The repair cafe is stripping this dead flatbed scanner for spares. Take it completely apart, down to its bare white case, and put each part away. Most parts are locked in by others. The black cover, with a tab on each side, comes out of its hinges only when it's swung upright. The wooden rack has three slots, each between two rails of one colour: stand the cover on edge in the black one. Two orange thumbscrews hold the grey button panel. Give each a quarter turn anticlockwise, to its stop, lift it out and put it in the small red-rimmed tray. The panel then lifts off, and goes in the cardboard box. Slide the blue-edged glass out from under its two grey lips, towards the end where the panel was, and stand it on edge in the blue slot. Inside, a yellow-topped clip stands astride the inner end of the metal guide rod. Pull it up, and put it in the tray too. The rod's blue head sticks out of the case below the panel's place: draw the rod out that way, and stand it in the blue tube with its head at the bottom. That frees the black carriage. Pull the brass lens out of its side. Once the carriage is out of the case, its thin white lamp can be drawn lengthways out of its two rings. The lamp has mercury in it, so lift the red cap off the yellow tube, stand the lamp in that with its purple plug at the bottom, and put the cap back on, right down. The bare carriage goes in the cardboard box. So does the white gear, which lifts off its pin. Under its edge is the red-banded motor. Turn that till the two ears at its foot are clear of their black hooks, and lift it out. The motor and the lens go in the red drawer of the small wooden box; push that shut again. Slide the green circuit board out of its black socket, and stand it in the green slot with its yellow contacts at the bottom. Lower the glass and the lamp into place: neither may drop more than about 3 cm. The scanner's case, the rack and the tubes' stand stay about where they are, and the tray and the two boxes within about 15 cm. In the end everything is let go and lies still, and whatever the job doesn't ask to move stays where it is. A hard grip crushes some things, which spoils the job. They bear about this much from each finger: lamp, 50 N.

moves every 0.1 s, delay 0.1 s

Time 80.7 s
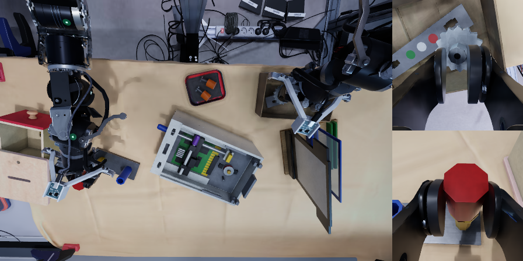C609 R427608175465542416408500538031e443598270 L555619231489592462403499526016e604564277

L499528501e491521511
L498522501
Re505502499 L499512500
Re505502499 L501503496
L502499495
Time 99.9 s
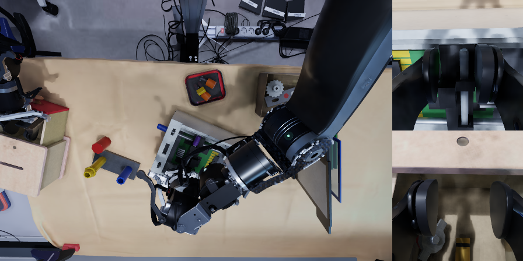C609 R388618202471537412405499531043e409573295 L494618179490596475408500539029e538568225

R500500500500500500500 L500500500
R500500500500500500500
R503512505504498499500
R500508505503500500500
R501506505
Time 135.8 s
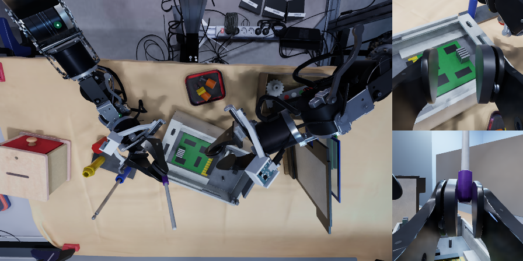C609 R486586192563444447436500423011e436594267 L507587201421522443440486578030e590580264

L462472483502497528500
L474481489502498519500
L487490495501499509500
L495497498500499503500
L498499500
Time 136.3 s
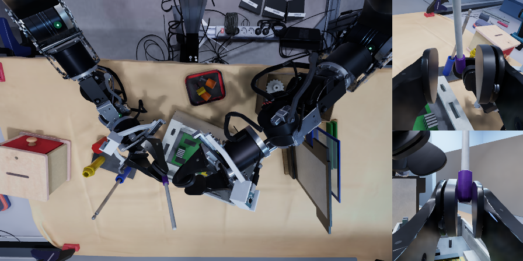C609 R486586192563444447436500423011e436594267 L495577194420495440445465576030e576590260

hold
hold
hold
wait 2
L495499496
L491499493
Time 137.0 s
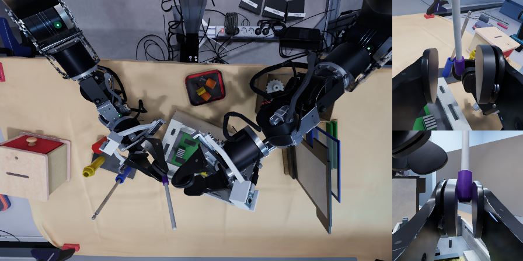C609 R486586192563444447436500423011e436594267 L494577194421495439445464575030e575591259

L486498490
L483497489500501501500
L483497489
L484496490
L490497495
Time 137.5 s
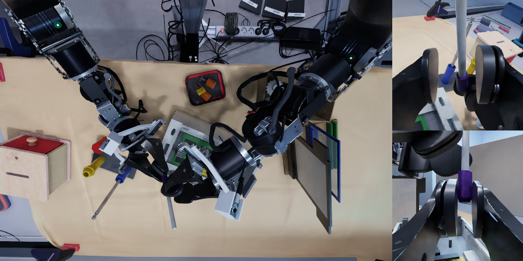C609 R486586192563444447436500423011e436594267 L489577189421494439445463574030e570592256

L495497499
L499499500500501499475
L499499500500501499475
L499499500499500500487
hold
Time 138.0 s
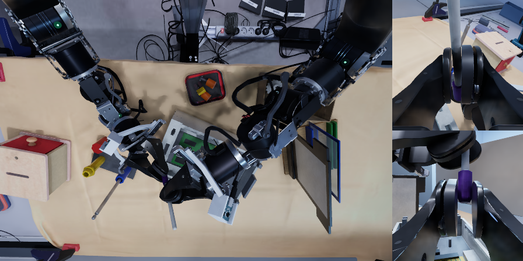C609 R486586192563444447436500423011e436594267 L487576188421494440445463575007e568592254

hold
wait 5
R501500500500500500517
R500500500500500500517
R501500500500500500514
hold
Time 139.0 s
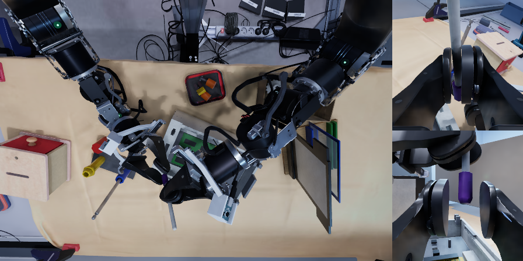C609 R486586192563444447435500424026e436594267 L487576188421494439445463575007e568592254

hold
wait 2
R495498504
R490495509
R484489512504500504500
R482487513508500509500
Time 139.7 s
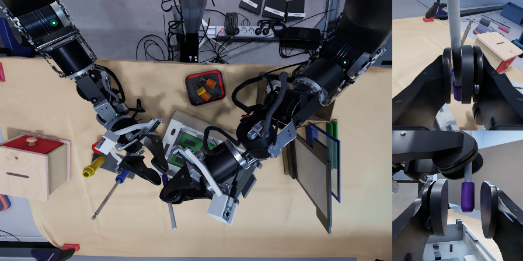C609 R485583194564444447436500423027e433593268 L487576188421494439445463575007e568592254

R489481507513500517500e456474517
R499481499517500523500e457468508
R504477498519499526500
R506474497519499526500
R506471497518498526500
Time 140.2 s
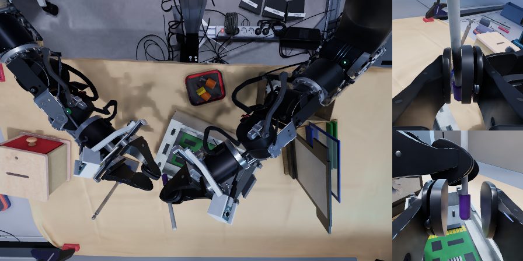C609 R484577194575486436435503424027e417581272 L487576188421494439445463575007e568592254

R506470495518498527500
R506469494517499526500
R507468493515499524500
R511474489509498517500
R516481486504498510500
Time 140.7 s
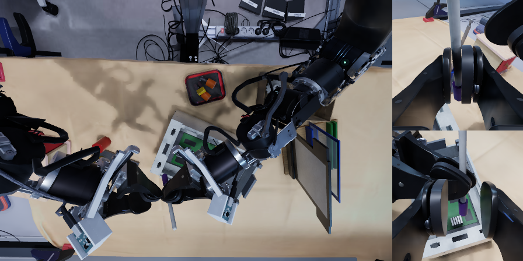C609 R486568192569542441435501424027e412566255 L487576188421494439445463575007e568592254

R518494486503499504500
R519502488
R516505489
R513506491
R508502495
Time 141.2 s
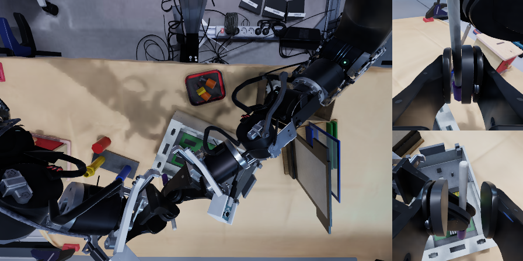C609 R493567186567548444436500424027e419564244 L487576188421494439445463575007e568592254

R504501498e506505497
R502499499499500500478e504504499
R501499499500500500478
R500500500500500500488
hold
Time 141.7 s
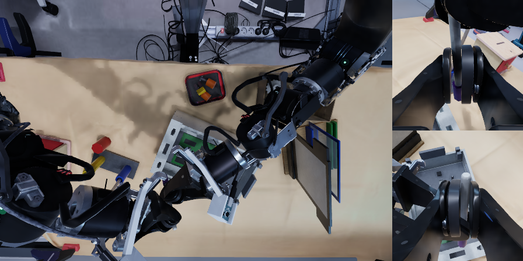C609 R494567185567548444436499423007e421565242 L487576188421494439445463575007e568592254

hold
hold
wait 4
L500499500500500500524
L500500500500500500524
L500500499500500500515
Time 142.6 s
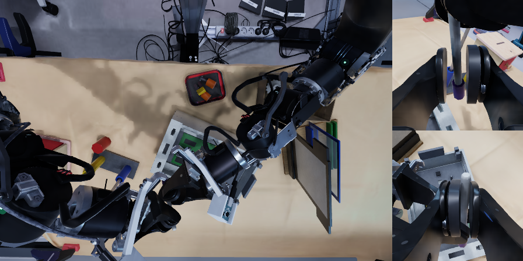C609 R494567185567548443436499423007e421565242 L487576188421494439445463575021e568592254

hold
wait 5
L505500504
L510501508
L519501515498501499500
L527504519497502497500
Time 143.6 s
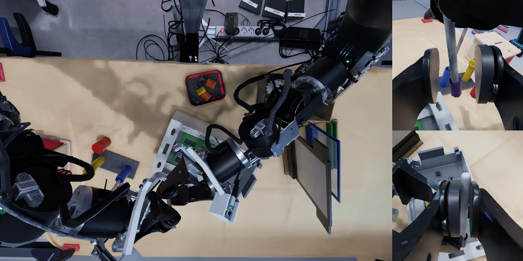C609 R494567185567548443436499423007e421565243 L488575190420493440446464576029e570591255

R493502499499503499500 L525501515486505493500
R486503498498506498500 L518499511475508488500
R467507495494513497500 L512499506477506489500
R450510492491520496500 L509501501485504492500
R437517492491525495500 L505501500493502496500
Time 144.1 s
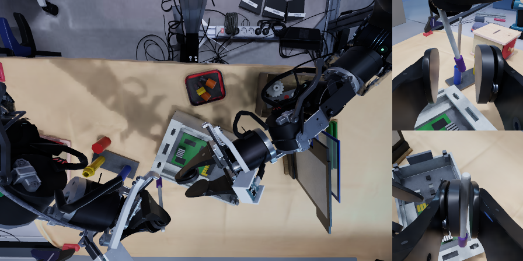C609 R487567183562541433427498432007e417567248 L496574197413487452452494588029e579588259

R434519493491526494500 L503501499498500498500
R433520494492526495500 L502501500
R434520495492525496500 L501501500
R438516495494522497500
R442514496496519498500
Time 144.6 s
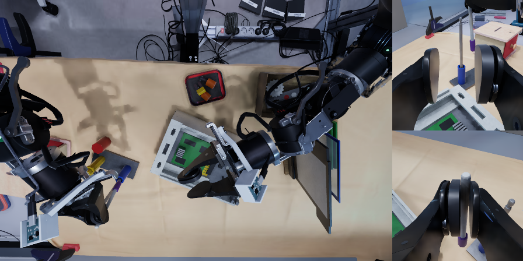C609 R456573178530520407405498469007e409571268 L496574196413487453453499588029e580587259

R447507495496517498500e500506519
R449505496496516499500e501506515
R456509496496514499500
R464515497498511499500
R480518498499506499500
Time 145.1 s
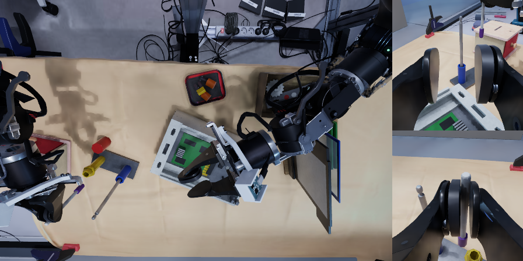C609 R432576175504512401400499496007e408572276 L497574196412487453453499588029e580587259

R493518500
R501516500
R501513500
R501507500
R502504500
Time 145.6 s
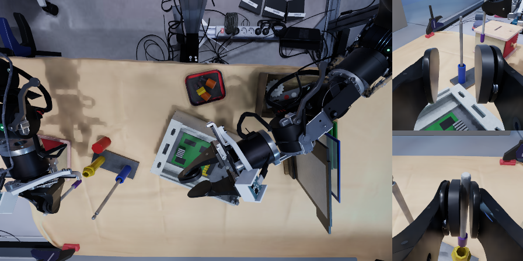C609 R427582175500511401400500500007e410575277 L497574196412487453453499588029e580587259

R502502500
R502502500
R502502500
R502502500
hold
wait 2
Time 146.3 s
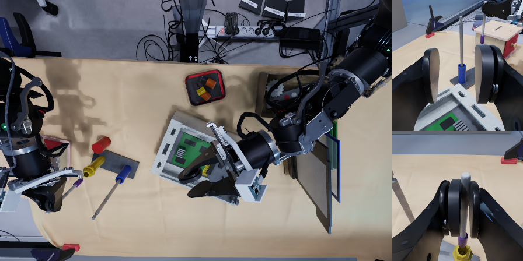C609 R428583175500511401400500500007e410576277 L497574196412487453453499588029e580587259

R500503501
R499505501
R499509502
R499510502
R500511502
R500511501
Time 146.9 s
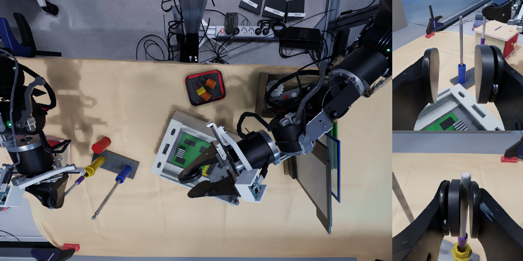C609 R427585175500511401400500500007e411576278 L497574196412487453453499588029e580587259

R500511501
R500511501
R500511501
R500510500
R500507500
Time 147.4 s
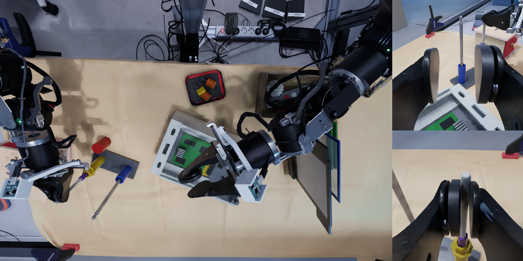C609 R427589175500511401400500500007e412578278 L497574196412487453453499588029e580587259

R500504501
hold
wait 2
R500507500
R500513500
R500519500
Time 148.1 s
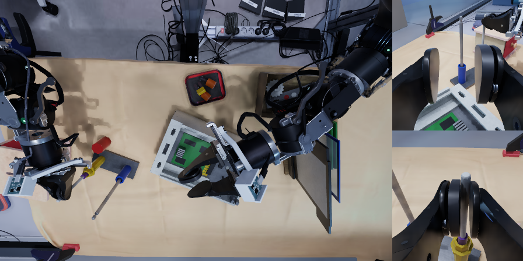C609 R427592175500511401400500500007e413579278 L497574196412487453453499588029e580587259

R500521500
R500522500
R500522500
R500521500
R500522500
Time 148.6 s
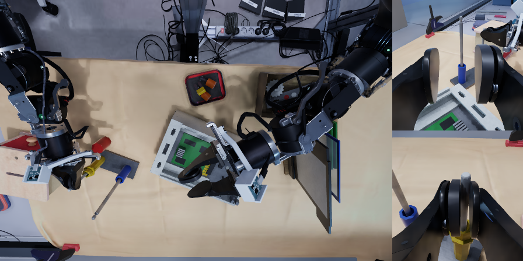C609 R427602175501511401400500499007e416583278 L497574196412487453453499588029e580587259

R500519499
R500517499
R500509499
R500503499
R500500499501501500520
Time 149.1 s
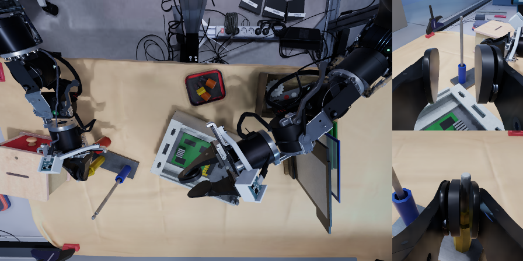C609 R428609176500511401400500500007e419585277 L497574196412487453453499588029e580587259

R500500499501500500520
R500499499500500500514
R500498499
hold
hold
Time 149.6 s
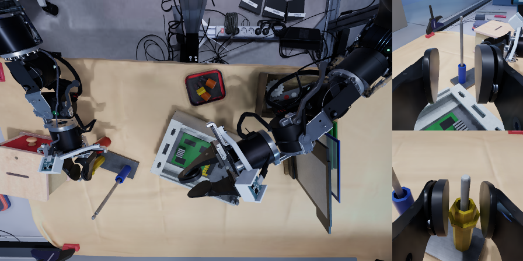C609 R427610176500512401400500500026e419585278 L497574196412487453453499588029e580587259

hold
R500498507
R500498515
R500499528
R496501537502502500500
R502511540509510499510
R509523539515517498510
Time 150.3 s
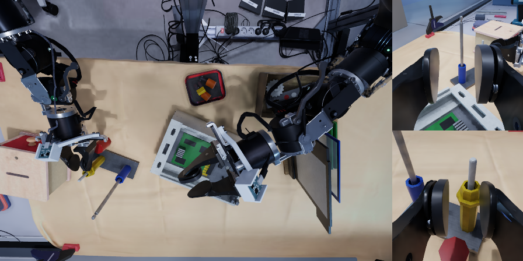C609 R429609185497514401400500503028e418585285 L497574196412487453453499588029e580587259

R519529535517520496517e526521520
R524533532518521494513e536527513
R521527525514517493512
R516517516509512495506
R508510509505506497500e529515509
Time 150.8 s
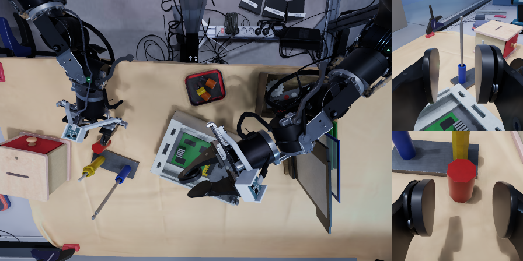C609 R434621200468539414406498534050e428592292 L497574196412487453453499588029e580587259

R503504504501504498500
R499502502
R498501502
R498501502
R498501502
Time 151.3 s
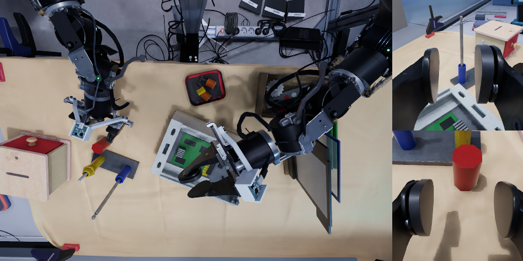C609 R436622201465542416408500538051e435596294 L497574196412487453453499588029e580587259

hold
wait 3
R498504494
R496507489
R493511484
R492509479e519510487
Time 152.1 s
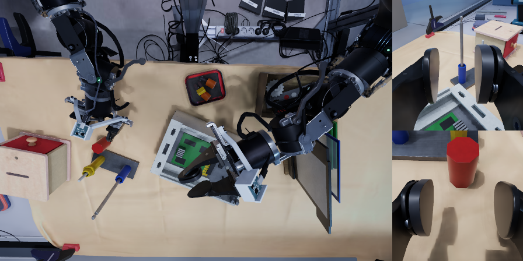C609 R435626200464543417408499539051e436596293 L497574196412487453453499588029e580587259

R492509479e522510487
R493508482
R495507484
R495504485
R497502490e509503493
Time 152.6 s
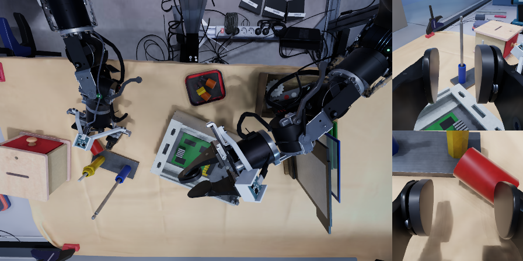C609 R431630192464543417408498539051e441599287 L497574196412487453453499588029e580587259

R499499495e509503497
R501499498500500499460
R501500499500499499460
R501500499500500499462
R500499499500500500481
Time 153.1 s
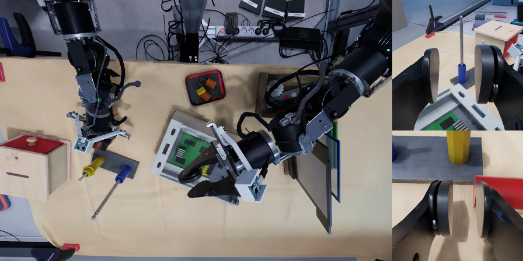C609 R431630190465542416408499539011e443600286 L497574196412487453453499588029e580587259

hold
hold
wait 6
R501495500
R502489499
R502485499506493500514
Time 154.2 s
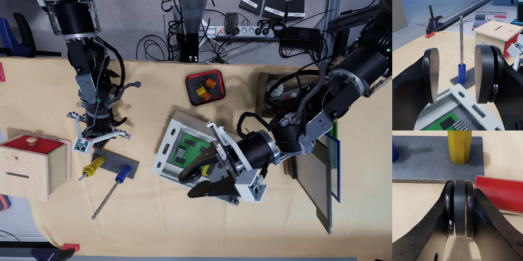C609 R431629190465543417408500539000e442599285 L497574196412487453453499588029e580587259

R502485500513486500509e476491496
R497487501518480501516e465484491
R494491502521478501509
R491493502522477502517
R491492501522476502512
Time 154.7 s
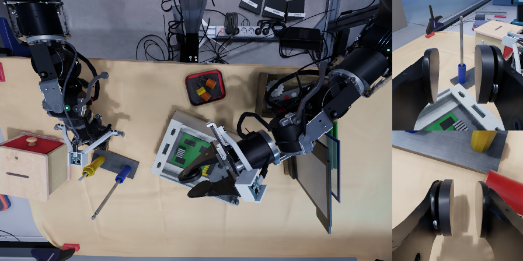C609 R434627192491568427400496509020e431594281 L497574196412487453453499588029e580587259

R492495501523476501518
R491495501523476502512
R491494499517482502512
R493493497511488501506
R496496498506494501500
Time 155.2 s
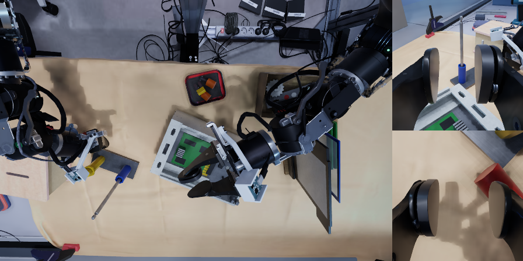C609 R433626194514590458405500468043e419583268 L497574196412487453453499588029e580587259

R497499498
R499500500
hold
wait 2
R496502501501494504500
R494503501502487508500
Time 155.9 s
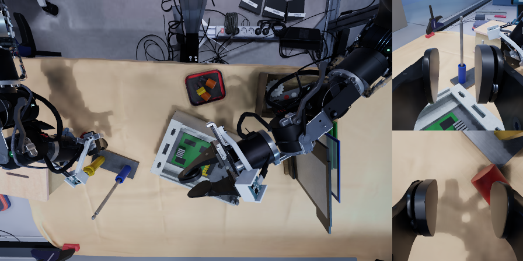C609 R433625193515591462407500463045e419581265 L497574196412487453453499588029e580587259

R489503501503477514500
R485502500504470518500
R483502500504469519500
R484501498503469519500e488478488
R488507497502478513500e491482489
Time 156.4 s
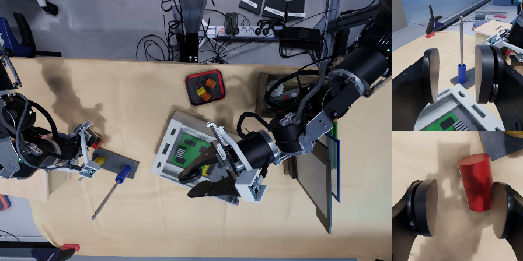C609 R427628195504596473436482425045e416577261 L497574196412487453453499588029e580587259

R489510496501487509500
R493512495500495504500
R500514495
R503514496e501494491
R506514496e500492489
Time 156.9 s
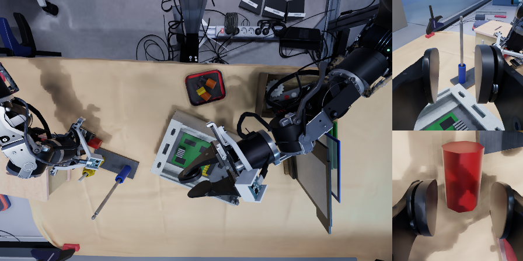C609 R423634193497597474451476416045e415573258 L497574196412487453453499588029e580587259

R502506497
R498500496
R500499497500500500460
R500500499500500500460
R501500499500500500468
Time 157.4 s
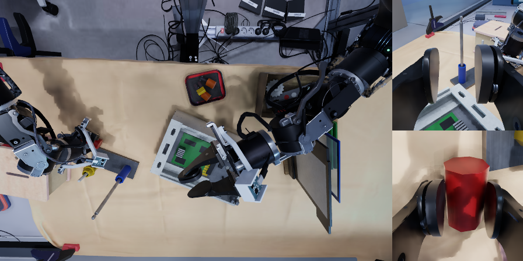C609 R424636193498597475452477415033e415571256 L497574196412487453453499588029e581587259

R502500499500500500468
R502500499500500500468
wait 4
R500493502 L500500501500501500500
R500487504 L499500503499503500500
R503480503492503491490 L499500504499505500500
R501475502485508484490e474479526 L499501504500505500500
R498477504481511478490e473478534 L500501504500504499500
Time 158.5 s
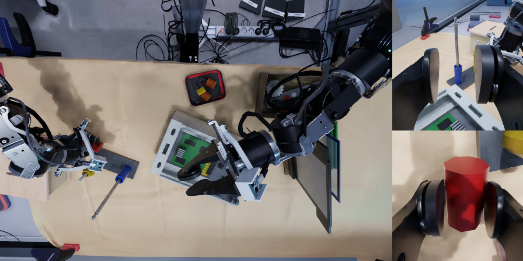C609 R427630192506594467447475419033e412569259 L496574198410487458457500590029e581586259

R496482506480511477490 L499500504500505500500
R496484506478513476490 L499500504501505500500
R498481503477513477490 L499500504501505500500
R499478502477513478490 L499501505500505500500
R500474499476514478490 L499501504500505500500
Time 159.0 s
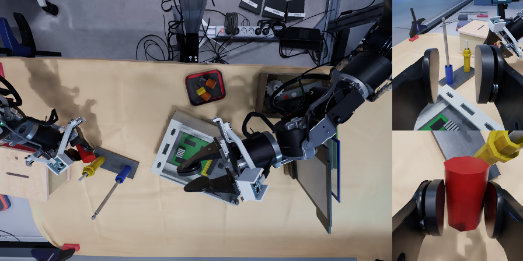C609 R428618190531564429421475443033e404564274 L495574200407487465465500594029e582585258

R499470496475515480490 L500501503500504500500
R500468495474516481490 L500500503500504500500
R502466493473516480490
R505467493473515479490
R504474488478513483490
